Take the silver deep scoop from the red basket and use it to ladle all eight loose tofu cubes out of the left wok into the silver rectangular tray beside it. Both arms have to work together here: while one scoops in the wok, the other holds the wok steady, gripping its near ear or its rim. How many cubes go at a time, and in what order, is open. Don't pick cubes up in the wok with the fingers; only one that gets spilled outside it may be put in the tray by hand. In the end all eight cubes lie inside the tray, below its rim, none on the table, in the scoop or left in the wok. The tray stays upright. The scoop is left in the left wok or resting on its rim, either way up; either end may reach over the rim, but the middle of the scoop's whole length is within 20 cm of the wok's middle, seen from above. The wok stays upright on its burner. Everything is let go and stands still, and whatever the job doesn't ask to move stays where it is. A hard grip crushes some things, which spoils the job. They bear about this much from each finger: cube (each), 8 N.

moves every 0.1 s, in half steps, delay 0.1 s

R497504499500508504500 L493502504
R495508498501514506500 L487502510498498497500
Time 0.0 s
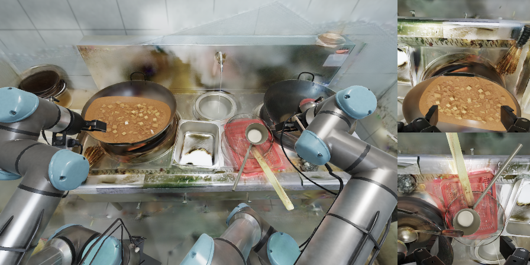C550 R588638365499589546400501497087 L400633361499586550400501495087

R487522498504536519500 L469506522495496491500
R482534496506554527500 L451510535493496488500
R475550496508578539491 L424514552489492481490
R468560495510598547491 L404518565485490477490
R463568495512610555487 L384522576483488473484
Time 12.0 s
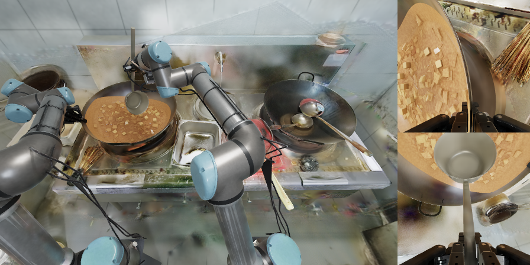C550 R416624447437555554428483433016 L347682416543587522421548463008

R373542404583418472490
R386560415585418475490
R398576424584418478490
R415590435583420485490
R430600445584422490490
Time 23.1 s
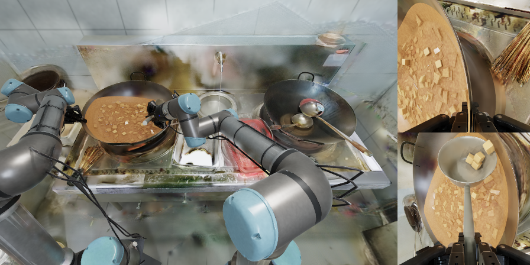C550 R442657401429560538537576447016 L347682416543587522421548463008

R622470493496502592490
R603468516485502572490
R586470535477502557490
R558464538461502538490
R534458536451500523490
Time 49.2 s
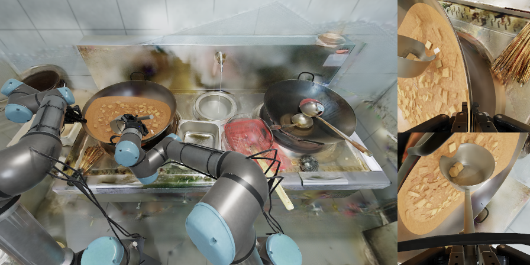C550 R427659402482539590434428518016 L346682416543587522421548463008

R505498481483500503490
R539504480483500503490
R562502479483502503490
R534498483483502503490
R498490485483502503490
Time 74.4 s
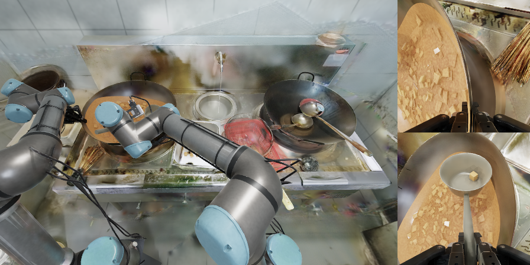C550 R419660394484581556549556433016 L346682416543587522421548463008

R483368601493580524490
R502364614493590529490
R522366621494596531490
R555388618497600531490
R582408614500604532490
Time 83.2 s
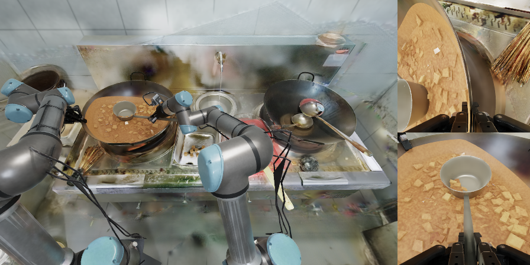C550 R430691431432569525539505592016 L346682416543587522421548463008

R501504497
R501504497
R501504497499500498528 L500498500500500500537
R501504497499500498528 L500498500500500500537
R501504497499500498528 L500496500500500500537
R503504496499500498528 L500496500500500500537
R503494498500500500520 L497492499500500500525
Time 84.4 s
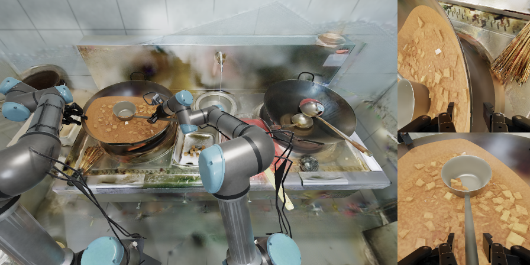C550 R432689430433570524539505592044 L345679415543587522421548463045

R606398500481496462500 L442382470500500500533
R636396509471494445500 L436370467500500500533
R664408511463492429511 L442382470500500500540
R685418511458492420511 L449402474500500500540
R698436506456490417534 L464432481500500500528
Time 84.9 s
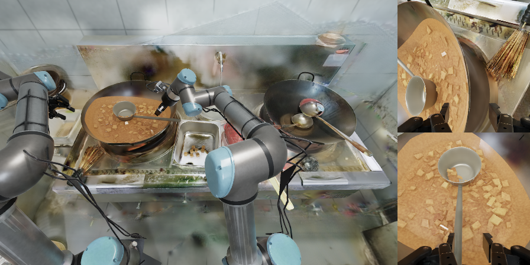C550 R447676431449585515538507592044 L337662411543587522421549463066

R705456502456490417534 L477458488500500500514
R684470500460492428534 L487478493
R658476499466492439532 L494490497
R612484499477494458519 L495496498
R573488500484496472509
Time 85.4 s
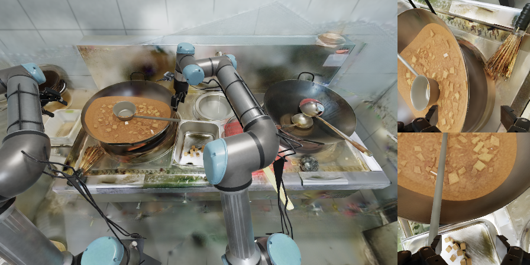C550 R475670432486599493538512592082 L334656410544587522421549463087

R543492499491498484500
R523494501496500493500
R512496500
R505496502
R504498503
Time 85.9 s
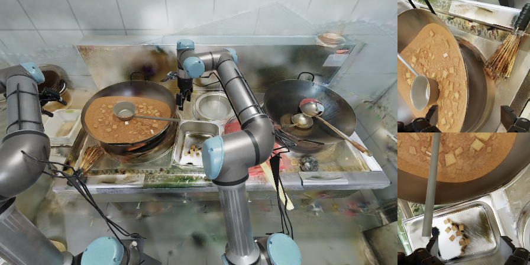C550 R482669432495599488538514591087 L334655409544587522421549463087

R503498501
R501498502
hold
hold
hold
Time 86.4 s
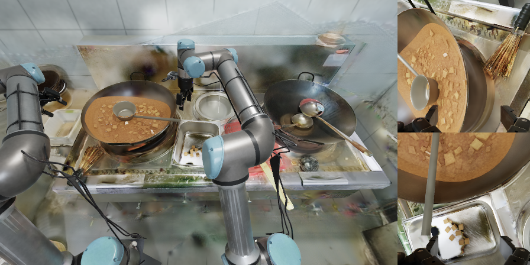C550 R482669432495599488539514591087 L333656410543587522421549463087

hold
hold
hold
hold
hold
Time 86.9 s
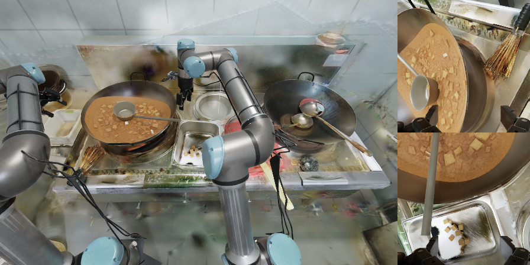C550 R482668432495599488539513591087 L334656410543587522421549463087

hold
hold
hold
hold
hold
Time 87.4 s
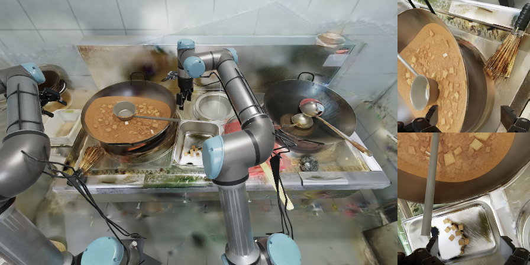C550 R482668432495599488539513591087 L334656409544587522421549463087

done
